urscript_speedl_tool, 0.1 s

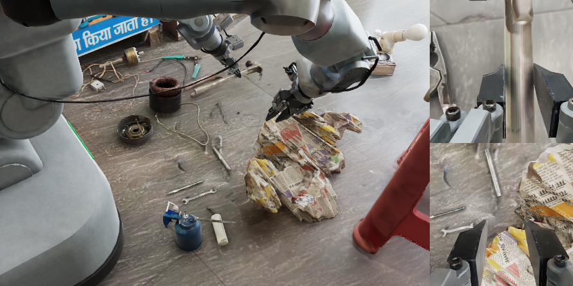R 145 781 843, -42 87 25, 90 37 22, 29. L 72 936 1236, 44 85 27, 53 -1 -85, 20. Camera 1008, 0 72 70, 100 1 0

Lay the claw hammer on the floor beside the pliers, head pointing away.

speedl(in_tool([0.000, 0.000, 0.000, 0.00, 0.00, 0.00]), a=5) # right
rq_move(181) # right
speedl(in_tool([-0.065, -0.001, 0.110, 0.00, 0.00, 0.00]), a=5) # left
rq_move(255) # left
